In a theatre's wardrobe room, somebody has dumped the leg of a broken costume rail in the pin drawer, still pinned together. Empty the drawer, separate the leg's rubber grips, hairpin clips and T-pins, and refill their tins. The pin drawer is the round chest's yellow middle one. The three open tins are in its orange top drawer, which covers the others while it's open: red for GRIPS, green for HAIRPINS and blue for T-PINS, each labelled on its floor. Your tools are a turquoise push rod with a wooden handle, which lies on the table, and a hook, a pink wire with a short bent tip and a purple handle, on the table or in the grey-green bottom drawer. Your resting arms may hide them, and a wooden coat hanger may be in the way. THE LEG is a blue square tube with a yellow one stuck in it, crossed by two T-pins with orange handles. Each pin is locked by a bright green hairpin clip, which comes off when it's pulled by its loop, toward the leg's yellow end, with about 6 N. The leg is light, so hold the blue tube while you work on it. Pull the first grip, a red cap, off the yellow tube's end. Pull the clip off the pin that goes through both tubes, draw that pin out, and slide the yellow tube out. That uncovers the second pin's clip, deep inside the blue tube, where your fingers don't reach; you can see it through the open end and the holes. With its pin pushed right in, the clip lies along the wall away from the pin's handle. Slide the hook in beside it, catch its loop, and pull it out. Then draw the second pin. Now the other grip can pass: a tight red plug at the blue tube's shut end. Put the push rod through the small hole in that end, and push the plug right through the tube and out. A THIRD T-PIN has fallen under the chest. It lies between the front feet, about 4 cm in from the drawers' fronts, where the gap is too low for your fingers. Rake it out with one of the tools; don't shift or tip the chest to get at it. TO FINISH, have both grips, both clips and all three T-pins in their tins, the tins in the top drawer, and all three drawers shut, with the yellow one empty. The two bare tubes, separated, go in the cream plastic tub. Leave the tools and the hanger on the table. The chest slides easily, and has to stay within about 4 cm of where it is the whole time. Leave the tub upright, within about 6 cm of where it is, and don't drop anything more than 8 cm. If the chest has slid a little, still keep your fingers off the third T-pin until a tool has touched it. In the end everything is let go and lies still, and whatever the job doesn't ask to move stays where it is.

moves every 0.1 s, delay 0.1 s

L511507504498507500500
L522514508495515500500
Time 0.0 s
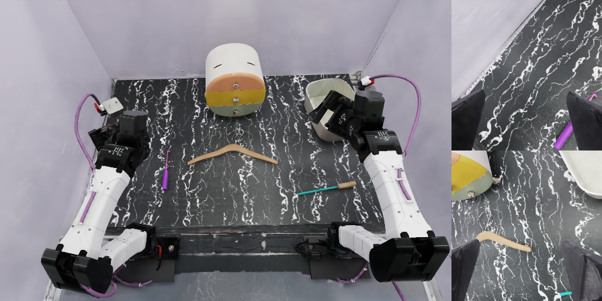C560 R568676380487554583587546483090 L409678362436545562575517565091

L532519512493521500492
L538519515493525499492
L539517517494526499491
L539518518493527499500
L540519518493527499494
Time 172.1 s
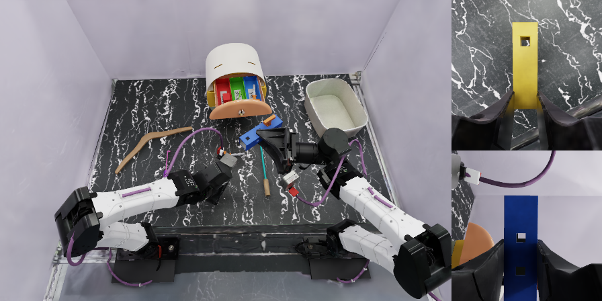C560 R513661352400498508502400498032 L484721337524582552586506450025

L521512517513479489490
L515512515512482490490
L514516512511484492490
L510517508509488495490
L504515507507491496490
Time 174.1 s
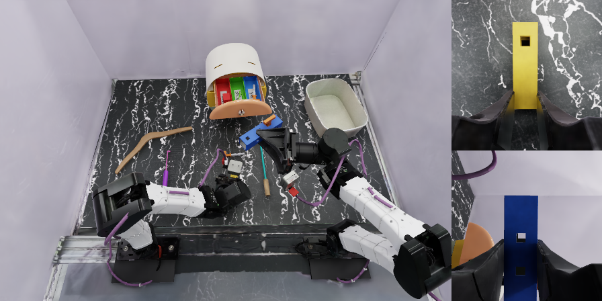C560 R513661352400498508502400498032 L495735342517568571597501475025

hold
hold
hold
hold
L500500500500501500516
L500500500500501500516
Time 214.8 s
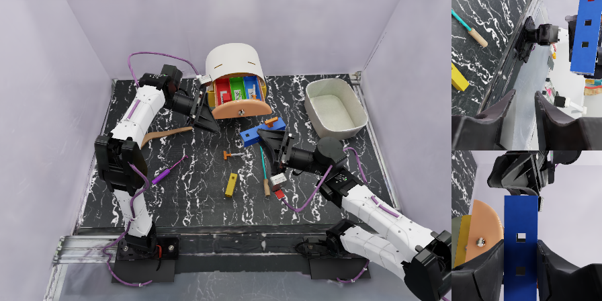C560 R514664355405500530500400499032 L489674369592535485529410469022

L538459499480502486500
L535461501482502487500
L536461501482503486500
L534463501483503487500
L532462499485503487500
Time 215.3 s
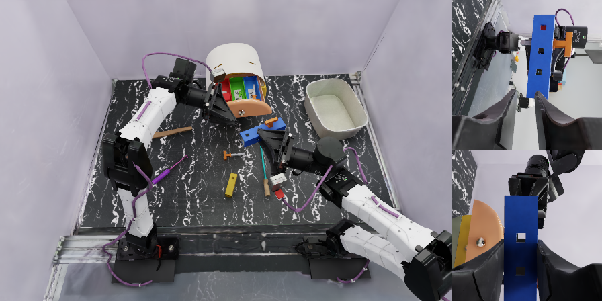C560 R514664355405500530500400499032 L501666371596517479516402490022

L524457497492503489500
L521455490498502490500
L518459485501502492500
L517466481502502494500
L515472482502501496500
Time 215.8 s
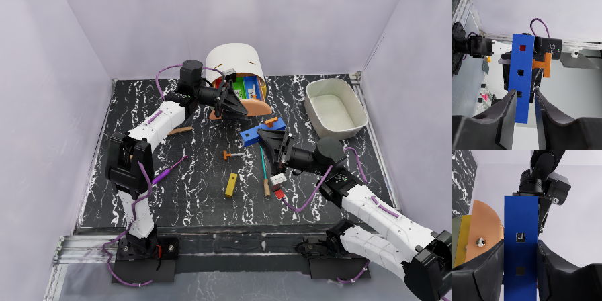C560 R514664355405500530500400499032 L509661372597505476506400504022

L513477484502500497500
L512481487502499497500
L512482488502498498500
L512483488502497498500
L512483489502497498500
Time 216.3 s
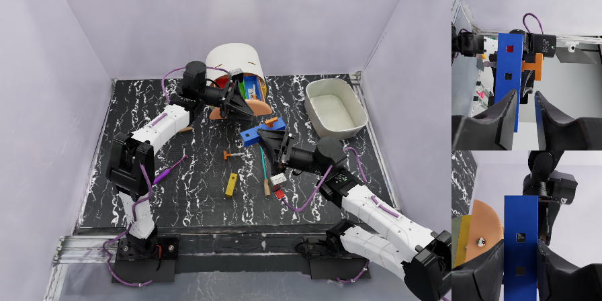C560 R514664355405500530500400499032 L513658369596503473504400505022

L510484492502496498500
L508484494502496498500
L506485496502495498500
L505486496502496499500
L505486495502496499500
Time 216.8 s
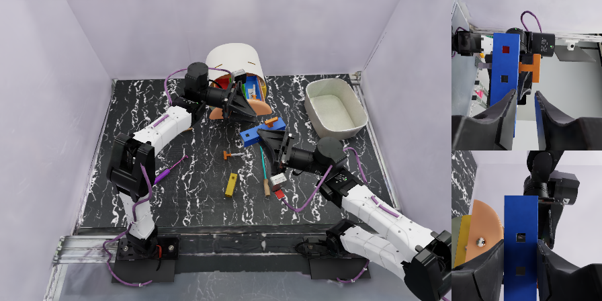C560 R514664355405500530500400499032 L514657367596502472503400505022

L505486495502496499500
L504487496502496499500
L503491497501497499500
L502498500
L501503503
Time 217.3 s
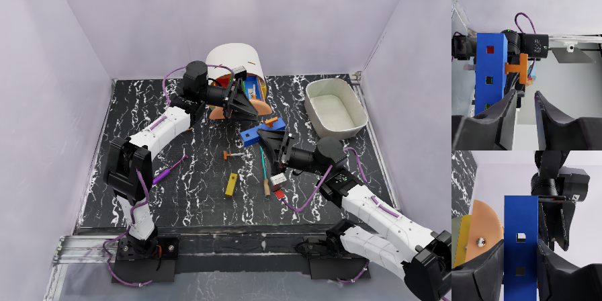C560 R514664355405500530500400499032 L515653366597501475502400502022

L501505503
L501504502
L501504502
L501503501
L501504501
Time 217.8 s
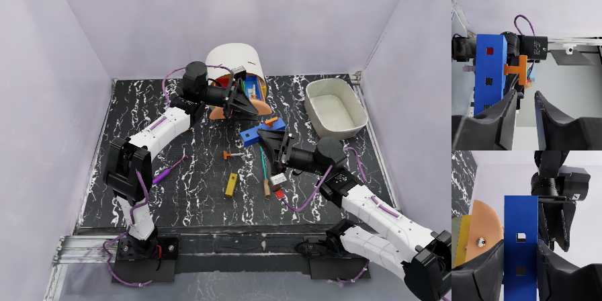C560 R514664355405500530500400499032 L516653366597501476502400502022

L500504501
L500504501
L500503501
L500503501
L501503501
L501503501
L501502501
L500501501
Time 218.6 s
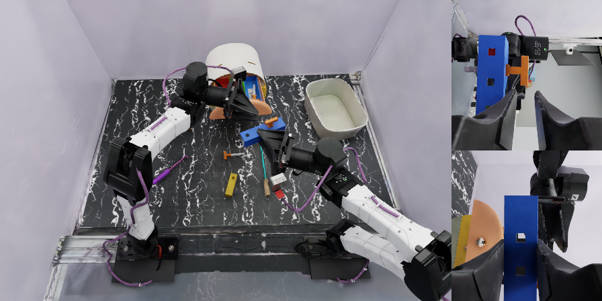C560 R514664355405500530500400499032 L516654366597501476502400503022

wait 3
L506500495502501499500
L510500491503501499500
L513500488503501498500
L511500490503501498500
L508500493503499498500
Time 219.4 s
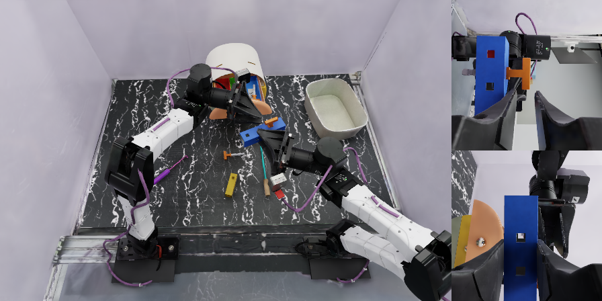C560 R514664355405500530500400500032 L518654363596501473502400502022

L507497495503499499500
L507498495
L508497493
L507497493
L506497494
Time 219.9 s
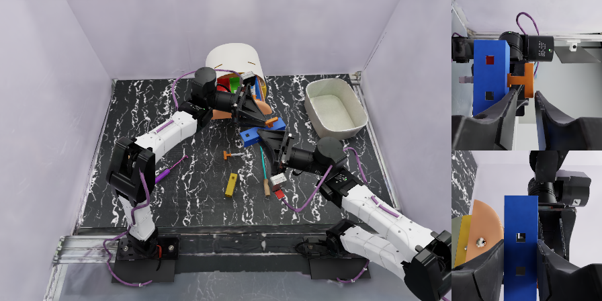C560 R514664355404501530499400500032 L521655361596501473501400501022

L504497494
L503497495
R500498500 L501497495
R500498500 L501497495
R501498500 L500497495
